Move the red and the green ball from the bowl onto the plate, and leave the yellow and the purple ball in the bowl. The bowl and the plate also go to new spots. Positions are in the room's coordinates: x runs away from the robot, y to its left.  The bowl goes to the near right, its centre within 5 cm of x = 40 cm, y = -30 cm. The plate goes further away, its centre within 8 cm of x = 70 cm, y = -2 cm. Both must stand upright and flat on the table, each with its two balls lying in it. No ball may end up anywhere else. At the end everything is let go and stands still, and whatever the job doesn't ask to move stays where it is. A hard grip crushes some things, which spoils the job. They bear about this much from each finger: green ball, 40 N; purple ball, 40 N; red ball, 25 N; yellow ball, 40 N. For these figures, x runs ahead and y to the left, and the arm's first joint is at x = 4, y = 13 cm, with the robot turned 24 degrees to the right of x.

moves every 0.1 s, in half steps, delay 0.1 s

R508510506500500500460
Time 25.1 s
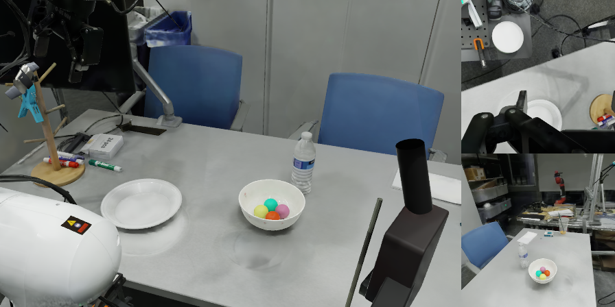C533 R424572422463593497422471556089e424514308

R516518512500500498460
R538544529500500494460
R561570543500498492469
R585598557498496486478
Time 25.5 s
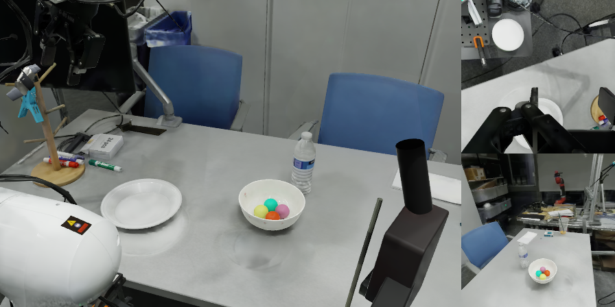C533 R426574424464593497422471556062e425513310

R601616567498496484487
R607624575496494482500
R609626577496494480500
R609624577496492476500
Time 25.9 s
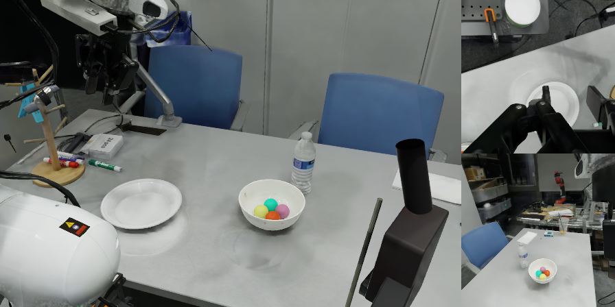C533 R441593435472596496420479555044e429509324

R607622577494492474500
R605620577494492474500
R605616581494492474500
R607614583494490472500
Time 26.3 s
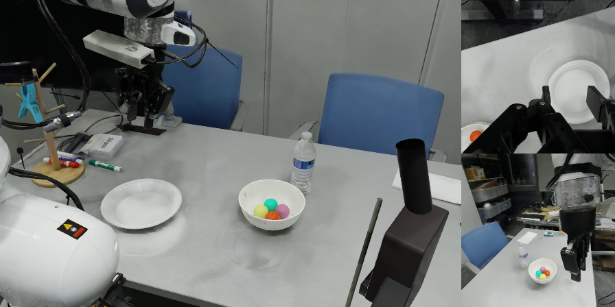C533 R455609444483598494417489554044e434507338

R607616587494492472500
R607616587494494472500
R605618589494496474500
R605618591494496474500
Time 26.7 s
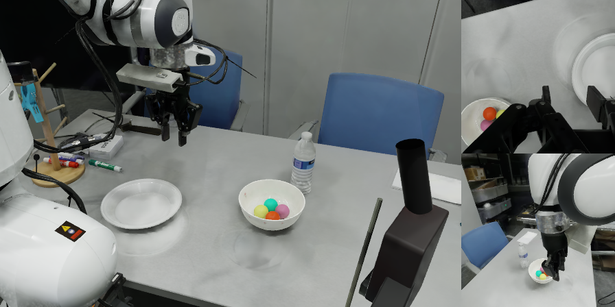C533 R471627454498600491413503550044e442509356

R607620591494496474500
R609622591496496476500
R611622592496498476500
R611624592496498478500
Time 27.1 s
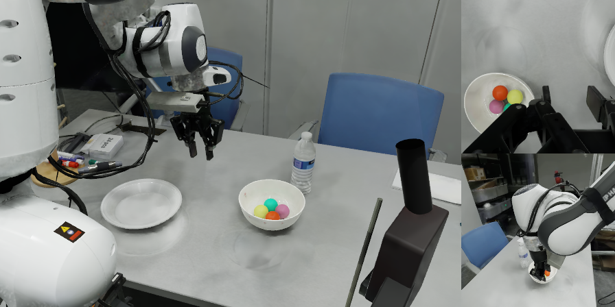C533 R485644465511599489413515547044e451517374

R611624594496498478500
R601614591496498480500
R593606587496498482500
R571582571498500486500
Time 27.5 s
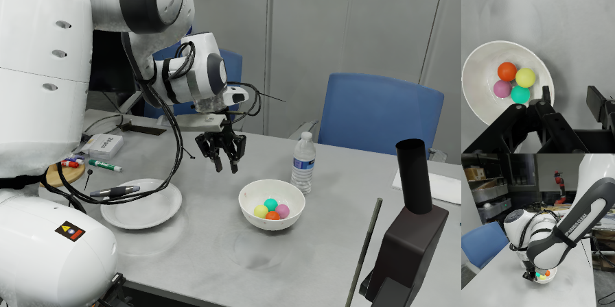C533 R501662476520597487414523545044e459529390

R555558557500500488500
R535532538500500492500
R522512524500500492500
R514500516500500494500
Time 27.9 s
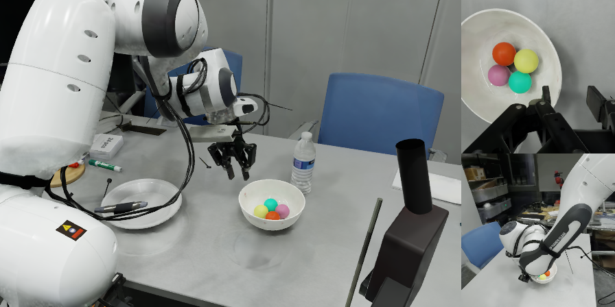C533 R507671483522597487415526545044e462539399

R510496508500500494500
R508496504
R508498502
R506500500
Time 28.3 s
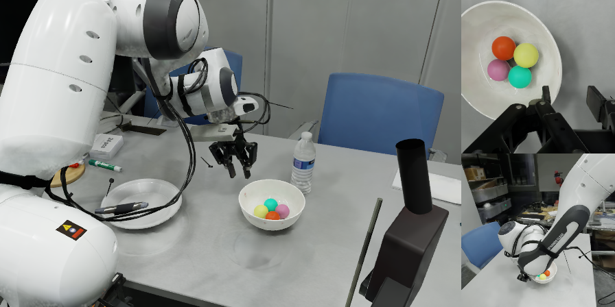C533 R508671484524596487415527545044e462540399

hold
hold
hold
hold
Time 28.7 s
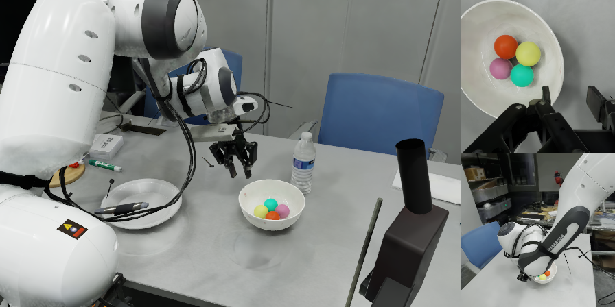C533 R509671484525596487415528545044e462540400

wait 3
R500504496
R502508494
R506530484
R510552476
R512562478
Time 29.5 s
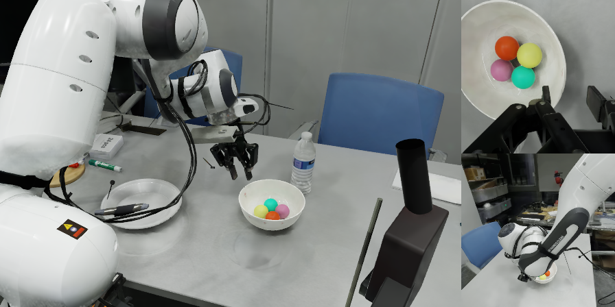C533 R510673483525596486416529545044e462541400

R512566482
R510554490
R506540494
R500520494
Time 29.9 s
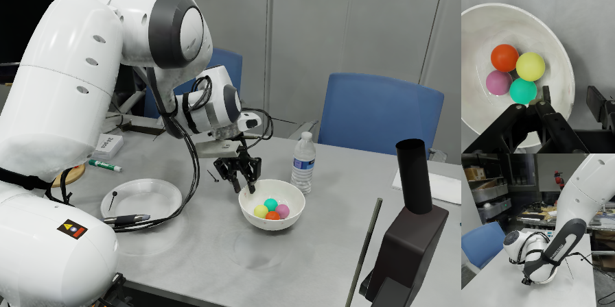C533 R512682480526595485416530545044e463545403

R496508492
R496500494504498500460
R494500494504498502460
R494500494504500502460
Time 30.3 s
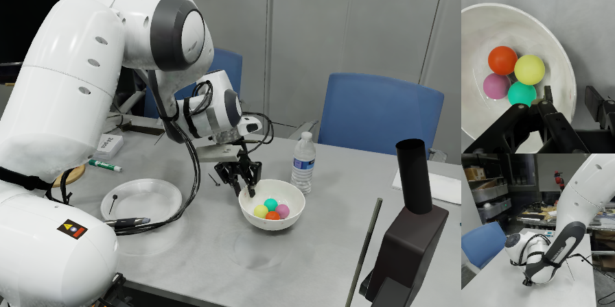C533 R512684480526595485416530545036e464546403

R494500494504500502469
R494500494504500502478
R494500494504500502488
R494498494504500502495
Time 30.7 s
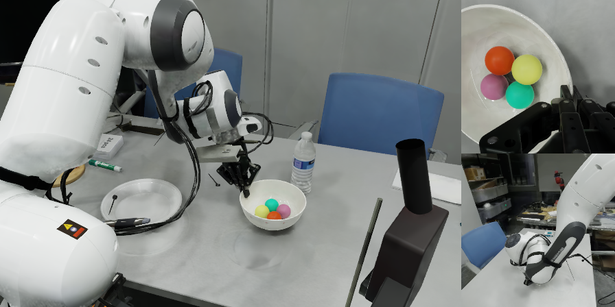C533 R512684480526595485416530545005e464546403

R494498494502500502495
R494498494502500502495
R496498494
R498498496
